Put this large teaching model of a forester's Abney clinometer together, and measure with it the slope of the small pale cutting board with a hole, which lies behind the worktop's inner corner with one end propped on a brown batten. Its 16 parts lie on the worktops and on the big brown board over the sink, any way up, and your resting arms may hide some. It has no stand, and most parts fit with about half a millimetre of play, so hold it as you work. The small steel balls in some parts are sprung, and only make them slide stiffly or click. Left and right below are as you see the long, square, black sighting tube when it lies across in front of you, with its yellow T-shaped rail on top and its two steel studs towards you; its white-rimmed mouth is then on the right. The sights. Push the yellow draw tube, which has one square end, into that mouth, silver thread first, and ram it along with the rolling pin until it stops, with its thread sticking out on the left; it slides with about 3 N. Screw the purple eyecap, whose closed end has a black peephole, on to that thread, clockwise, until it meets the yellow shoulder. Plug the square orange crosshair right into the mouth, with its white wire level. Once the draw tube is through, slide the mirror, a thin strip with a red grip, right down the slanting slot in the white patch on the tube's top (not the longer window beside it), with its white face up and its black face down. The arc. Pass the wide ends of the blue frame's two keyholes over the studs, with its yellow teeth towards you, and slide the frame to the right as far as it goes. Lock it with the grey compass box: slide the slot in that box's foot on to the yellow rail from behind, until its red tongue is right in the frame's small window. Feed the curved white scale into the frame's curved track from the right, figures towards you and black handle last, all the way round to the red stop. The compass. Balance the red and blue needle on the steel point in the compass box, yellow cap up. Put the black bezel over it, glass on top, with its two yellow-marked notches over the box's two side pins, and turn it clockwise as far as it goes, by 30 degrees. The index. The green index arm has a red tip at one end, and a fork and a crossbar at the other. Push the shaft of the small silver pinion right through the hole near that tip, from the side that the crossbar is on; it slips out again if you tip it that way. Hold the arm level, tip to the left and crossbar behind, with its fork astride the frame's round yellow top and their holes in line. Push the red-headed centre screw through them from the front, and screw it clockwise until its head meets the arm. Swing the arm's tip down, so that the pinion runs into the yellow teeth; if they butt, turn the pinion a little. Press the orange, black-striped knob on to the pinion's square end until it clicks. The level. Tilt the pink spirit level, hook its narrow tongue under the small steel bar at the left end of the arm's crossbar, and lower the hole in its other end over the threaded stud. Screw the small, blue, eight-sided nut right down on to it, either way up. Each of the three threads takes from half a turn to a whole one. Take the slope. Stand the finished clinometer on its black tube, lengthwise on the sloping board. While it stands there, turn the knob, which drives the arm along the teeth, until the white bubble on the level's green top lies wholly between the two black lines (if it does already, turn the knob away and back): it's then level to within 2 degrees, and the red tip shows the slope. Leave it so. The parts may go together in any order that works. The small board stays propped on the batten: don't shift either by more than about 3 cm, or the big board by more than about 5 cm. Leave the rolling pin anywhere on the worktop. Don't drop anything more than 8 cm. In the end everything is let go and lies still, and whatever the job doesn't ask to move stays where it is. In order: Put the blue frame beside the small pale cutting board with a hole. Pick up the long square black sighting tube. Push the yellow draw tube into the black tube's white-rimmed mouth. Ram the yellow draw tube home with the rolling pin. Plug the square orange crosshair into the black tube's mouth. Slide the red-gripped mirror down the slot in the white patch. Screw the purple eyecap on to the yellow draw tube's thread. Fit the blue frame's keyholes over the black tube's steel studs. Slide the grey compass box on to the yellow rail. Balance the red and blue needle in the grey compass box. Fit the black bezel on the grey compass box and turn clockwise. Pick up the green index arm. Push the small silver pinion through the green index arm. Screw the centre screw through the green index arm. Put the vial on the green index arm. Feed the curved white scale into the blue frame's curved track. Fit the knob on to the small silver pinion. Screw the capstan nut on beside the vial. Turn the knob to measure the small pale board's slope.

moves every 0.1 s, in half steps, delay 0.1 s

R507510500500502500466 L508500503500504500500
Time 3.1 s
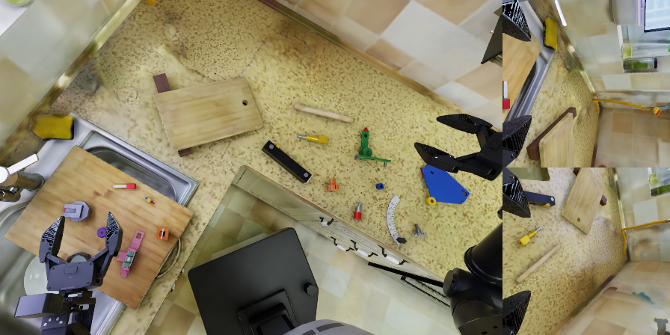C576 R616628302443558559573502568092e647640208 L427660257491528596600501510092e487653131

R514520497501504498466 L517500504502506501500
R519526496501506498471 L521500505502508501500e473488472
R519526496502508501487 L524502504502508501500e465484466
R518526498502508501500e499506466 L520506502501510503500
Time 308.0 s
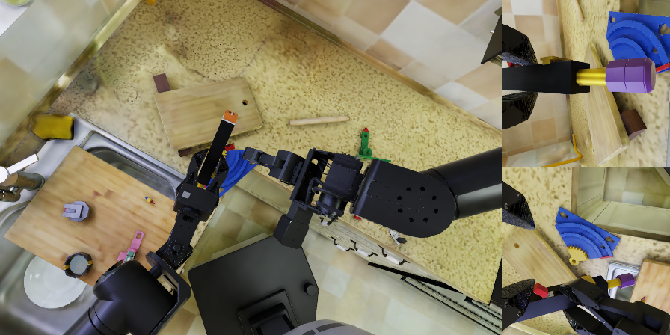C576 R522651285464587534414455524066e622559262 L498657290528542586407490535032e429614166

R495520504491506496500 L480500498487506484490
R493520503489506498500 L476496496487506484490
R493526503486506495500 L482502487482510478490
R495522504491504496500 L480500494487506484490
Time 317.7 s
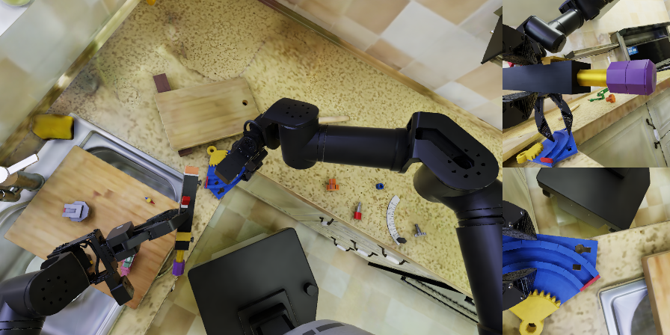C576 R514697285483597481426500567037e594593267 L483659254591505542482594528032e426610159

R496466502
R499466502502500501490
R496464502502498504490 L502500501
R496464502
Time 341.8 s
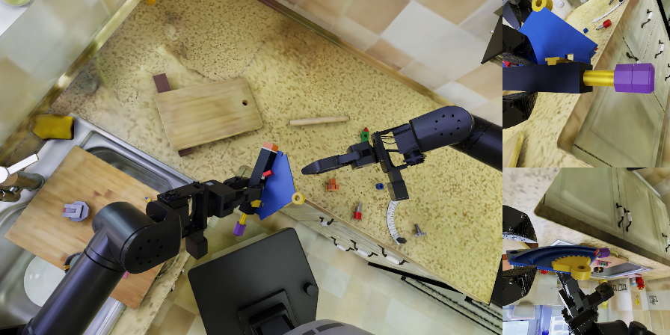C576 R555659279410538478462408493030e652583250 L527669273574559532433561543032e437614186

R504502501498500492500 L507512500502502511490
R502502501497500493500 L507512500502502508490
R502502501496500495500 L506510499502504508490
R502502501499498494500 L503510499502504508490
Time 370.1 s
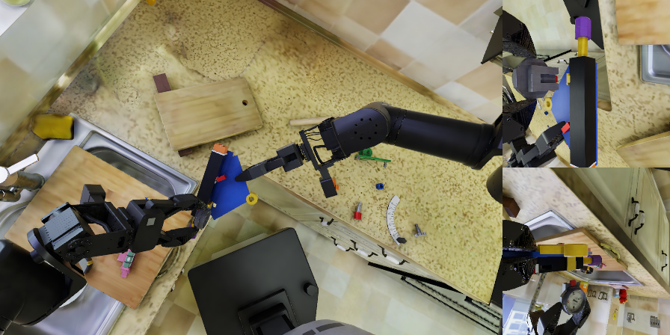C576 R512663274415540467471411465006e624587265 L492654250572569509530458586054e425571175

L505506503
L504504505
L504500505
L503498502
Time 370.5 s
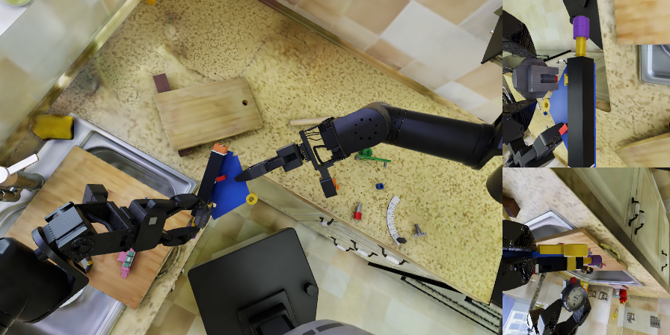C576 R512663274415540467471411465006e624587265 L493655251571569509530458586054e425571176

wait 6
L503506502
L504512505
L504516505502498501490
L502510501
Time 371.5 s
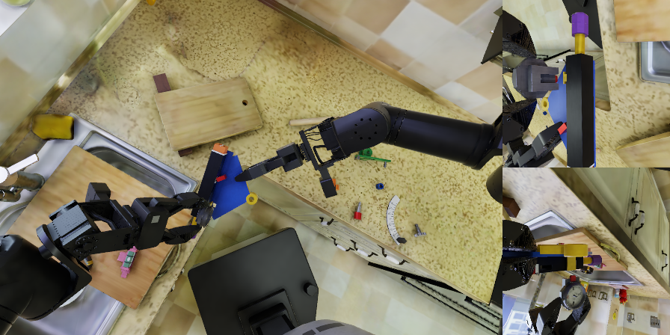C576 R512663274415540467471411465006e624587265 L494656252571569510530457585054e425572177

L503508499
L503512502
L501510503
hold
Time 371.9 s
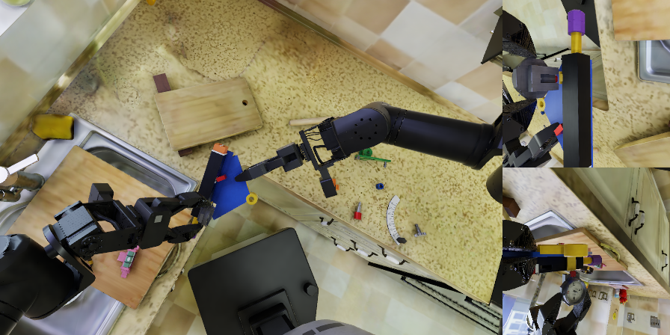C576 R512663274415540467471411465006e624587265 L494658252571570510530457585054e425572178

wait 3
L501502498
L501504498
L503508499
L504510501499500497490
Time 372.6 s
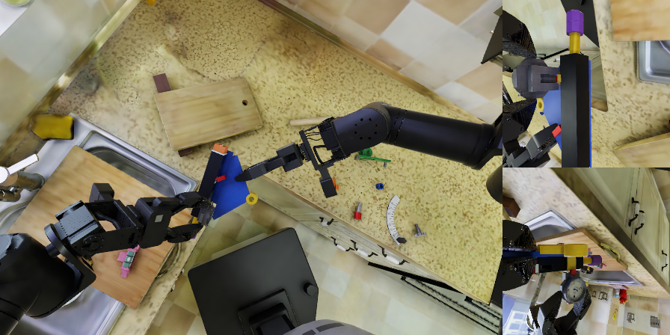C576 R512663274415540467471411465006e624587265 L494659252571570510529457585054e425573178

L503510502
L502510504
L502508504
L501506503
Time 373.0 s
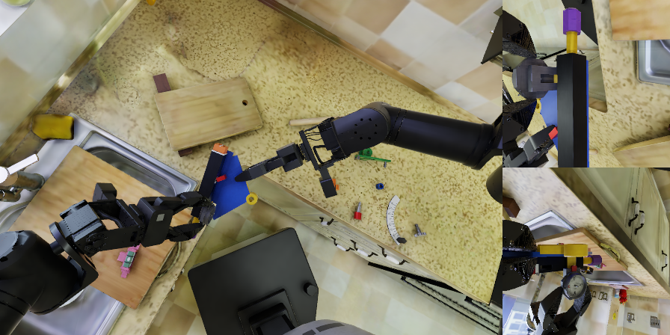C576 R512663274415540467471411465006e624587265 L495660253572569510529457586054e426574179

hold
hold
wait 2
L502506501
L504510505
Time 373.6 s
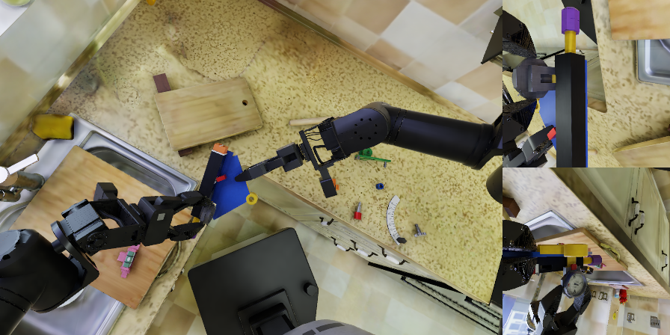C576 R512663274415540467471411465006e624587265 L495661253572569510529457585054e426574181

L505516506
L505518506
L503512502
L503510502
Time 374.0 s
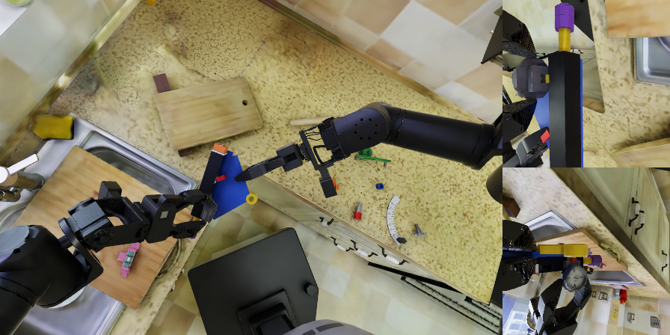C576 R511663274415540467471411465006e624587265 L496664254572569510529457586054e427575182

L505512503
L503512502
L503512502
L505512503
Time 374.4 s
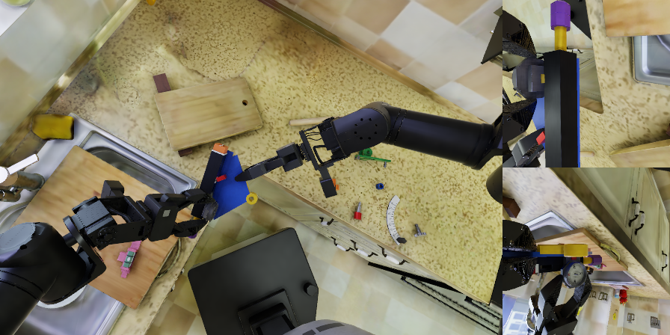C576 R512663275415541467471411465006e624587265 L497665255572569510529457585054e427576184

L503512502
L503508502
L502506501
hold
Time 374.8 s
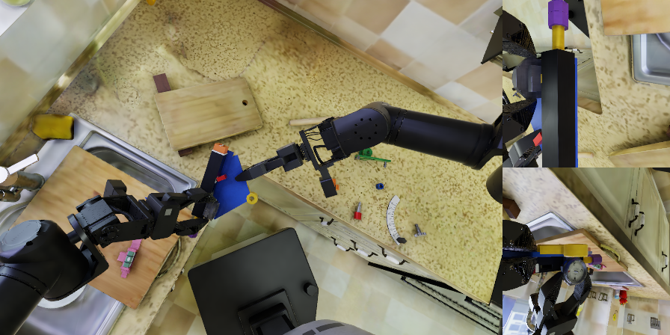C576 R512663275415541467471411465006e624587265 L497667255572569510529457585054e428577185

R497498498
R497498498
R497498498
R498498499
R498498499
R498498499
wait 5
L500500500500500500514
L500500500500500500513
L500500500500500500511
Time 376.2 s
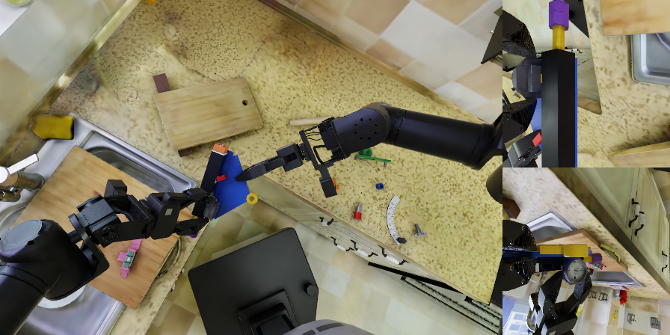C576 R511663274415540466472410466006e624587265 L497667255572569510529457585057e428577185

R507510505 L498500499500500500505
R508510506
R507506505
R505506503
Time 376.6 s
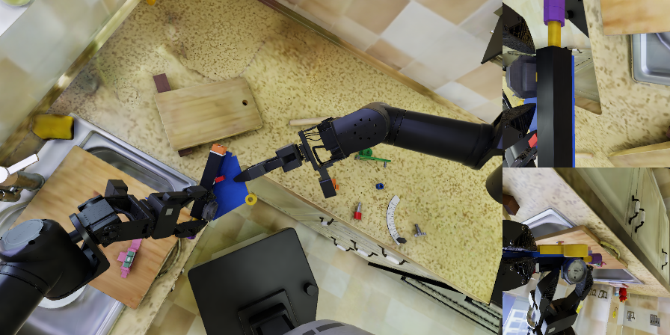C576 R511662274415540466472410466006e624587265 L497667255572569510529457585065e428577185

R503504502 L489490498
L480480498
L468468497500500500508
L461462497500500500508
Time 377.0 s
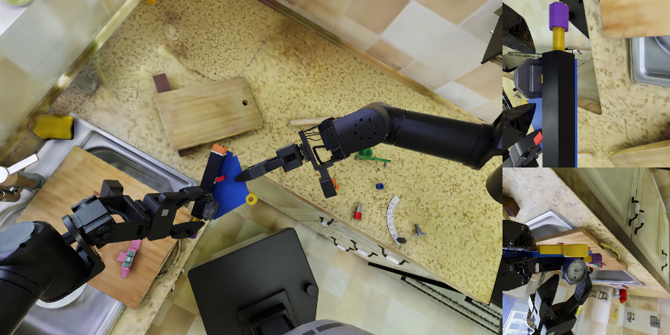C576 R511663274415540467471411465006e624587265 L495665254572569510530457586066e427576183

L464466499500498500507
L473474501
L488486499
L494494501
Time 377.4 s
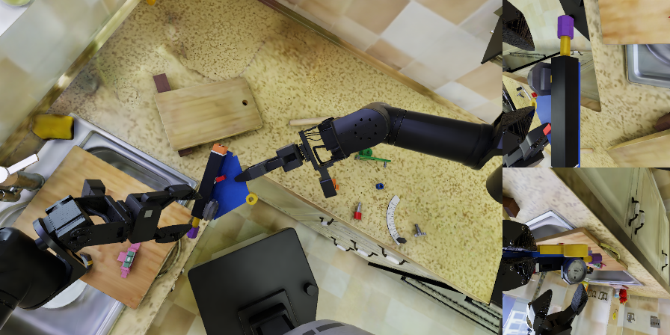C576 R511663274415540467471411465006e624587265 L489660254572569510529458586073e426575180

hold
hold
R502498501495506494494 L489502502499498502468
R502496504488510489494 L478508507497494505468
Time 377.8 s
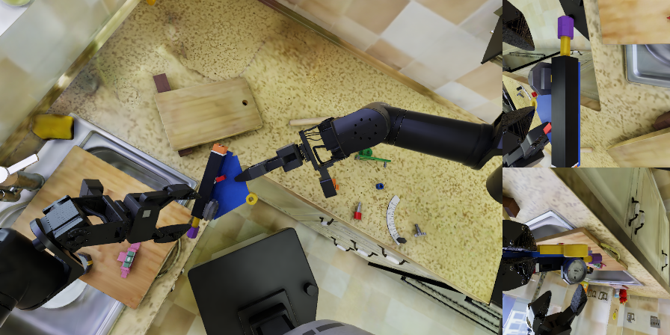C576 R512663274415541467470411466006e624586265 L488659254571569510529458586070e426574180

R501492503488508492494 L477508509497494505474
R499494504490508490494 L478508507495492507490
R499496504485510487494 L475510507494492508500
R499496504483510486494 L475512507493492507500
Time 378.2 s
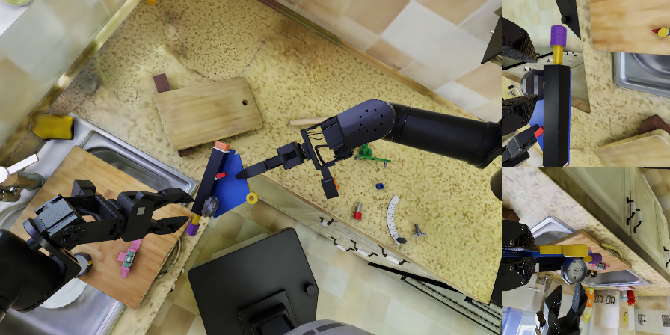C576 R512663275416545469461411476006e624585265 L484661255568573511527462588042e426574179

R498496503490506490494 L484508506495494504500
R498498503490506490494 L482510505497494505500
R498500503485510487494 L479512505494492508500
R498500506484510484494 L475514507493492510500
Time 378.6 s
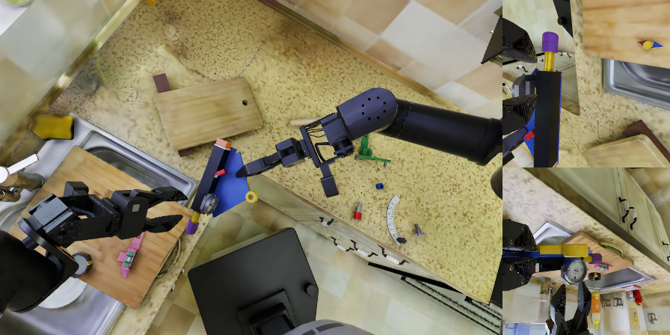C576 R512662277418549470452413488006e623584265 L480664257564576512523466591042e426573179

R499500504491506492494 L488508504497496505500
R499498504491506492494 L486508503495496504500
R499498504485508487494 L479512505493492507500
R500496507481510485494 L474516509493490510500
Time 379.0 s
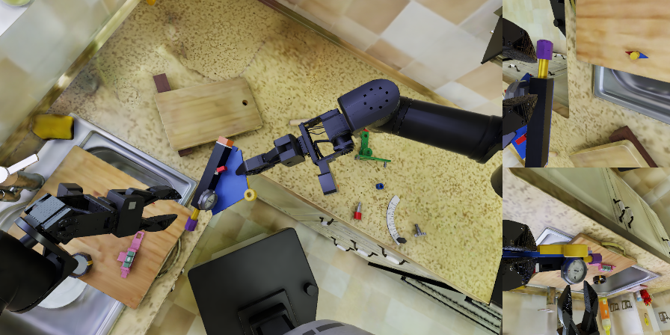C576 R512662278421554471444417498006e622583266 L476666257560579511521471593042e426572180

R499498504490506490494 L487508505497496505500
R502500504490506490494 L487508501495496504500
R502498504485508487494 L481512504493492507500
R500496507483508486494 L475516505493492510500
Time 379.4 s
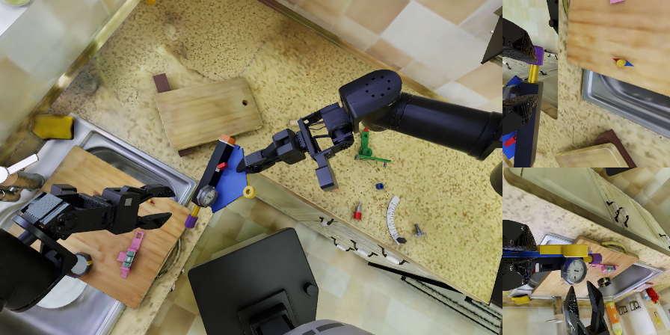C576 R513662280424558470437423510006e619581266 L472668258556582511517475595042e426572180

R502496508481508485494 L477512506494492508500
R504498508480510484494 L477514506492492509500
R504496508481508485494 L477514506492492509500
R504498508483508483494 L478512507494492508500e502502504
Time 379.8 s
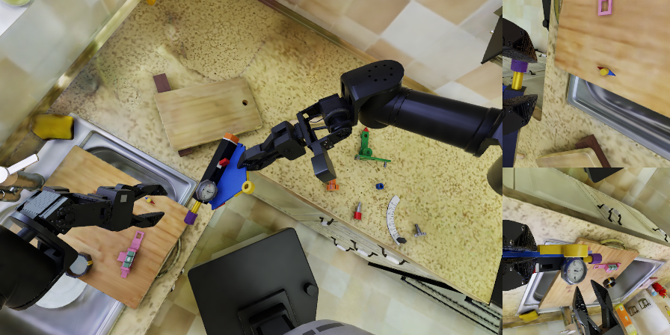C576 R514662282429562467430433525006e616580267 L467671259550586510513481597042e427571181

R504496508483508483494 L475514505493490510500e501502503
R505498506483508486494 L478512507494492508500
R507500507481508485494 L481510504493492507500
R509502508481508482494 L477512506493492507500
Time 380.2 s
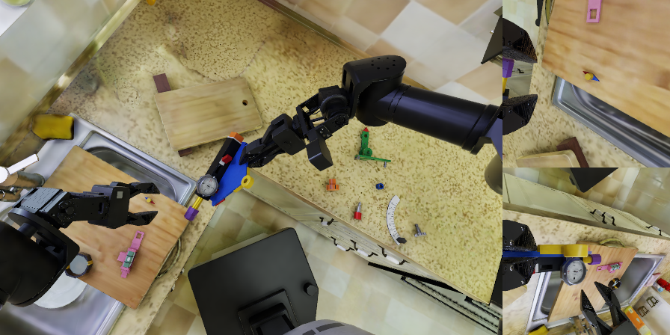C576 R515661284434565464425445537006e614580267 L462674260544589509507487599042e427571183

R507502505484508484494 L479510505494492508500
R508506503483508483494 L478512504494492508500
R511508502479508481494 L479512502493492510500
R505508503484506484494 L481510504494492508500
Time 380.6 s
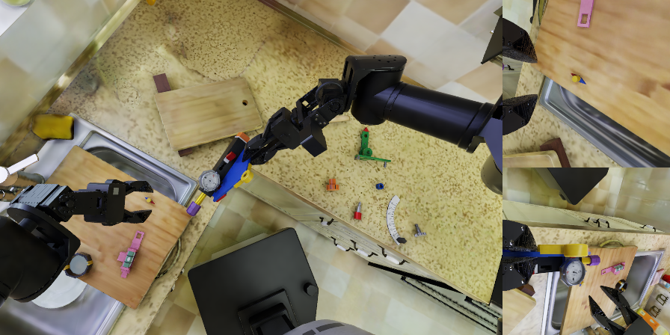C576 R517662286440569459422460549006e611580268 L457676261539592507502491600042e428570184

R509516501483506483494 L482510502494492508500
R512520501480508479494 L476512503492490509500
R510518500484506484494 L482510502494494505500
R509518497486506485494 L483510503495494507500
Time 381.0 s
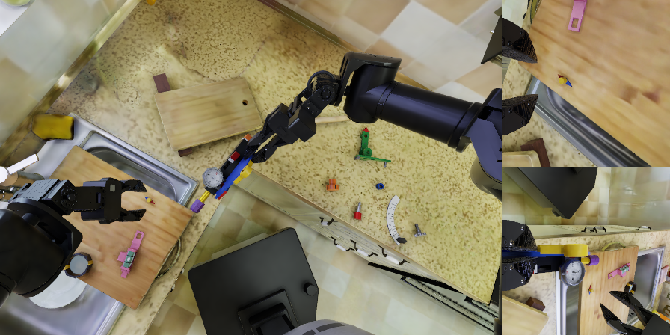C576 R519665287446571454421477557006e608581268 L453678261533594505496496600042e430569187

R513524499482508480494 L480512501494492508500
R509520497486506485494 L484510501495494507500
R505524496491502492494 L489506502497496505500
R503524495493502495494 L493504500
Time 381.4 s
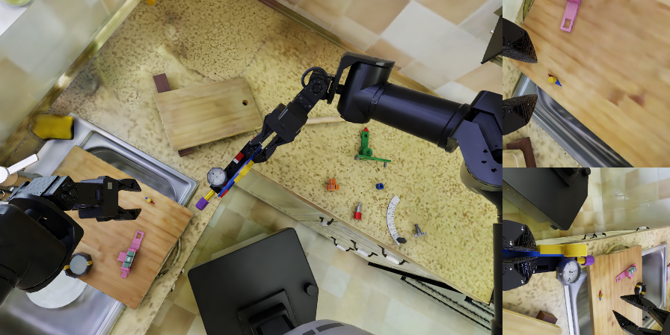C576 R521669288451572450423492563006e604584268 L449680262528596504491499600042e431569188

R503528495495502494494 L497504501498498503500
R501524496493500495494 L497504501
R499522494
R499520494
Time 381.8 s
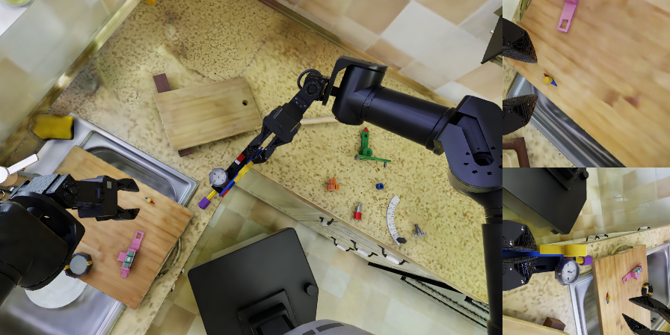C576 R522674288453572449424496565006e602588268 L448681262527596503490500600042e431569189

R499518494
R499516494
R498514492
R500512493
